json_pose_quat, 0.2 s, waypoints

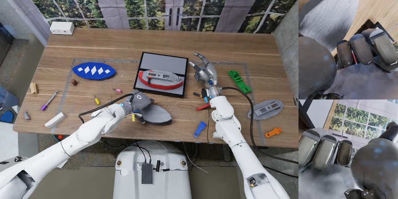R 642 -201 168, 44 89 10, -80 35 49, 95, tips -81 -111 226, -87 -228 224, -31 -144 132, -12 -150 120, 3 -158 114. L 434 28 48, 3 5 -100, 94 -34 1, 95, tips -84 112 221, -87 226 218, -29 146 128, -12 151 121, 5 160 111. Camera 121 -9 855, 42 1 -91, 0 -100 -2
{"right": {"position": [0.642, -0.201, 0.168], "rotation": [0.510, -0.197, 0.643, 0.537], "gripper": 0.095, "thumb": [-0.081, -0.111, 0.226], "index": [-0.087, -0.228, 0.224], "middle": [-0.031, -0.144, 0.132], "ring": [-0.012, -0.150, 0.120], "little": [0.003, -0.158, 0.114]}, "left": {"position": [0.434, 0.028, 0.048], "rotation": [0.010, -0.817, -0.576, -0.027], "gripper": 0.095, "thumb": [-0.084, 0.112, 0.221], "index": [-0.087, 0.226, 0.218], "middle": [-0.029, 0.146, 0.128], "ring": [-0.012, 0.151, 0.121], "little": [0.005, 0.160, 0.111]}}

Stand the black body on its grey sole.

{"left": {"position": [0.433, 0.029, 0.039], "rotation": [0.012, -0.818, -0.574, -0.025]}}
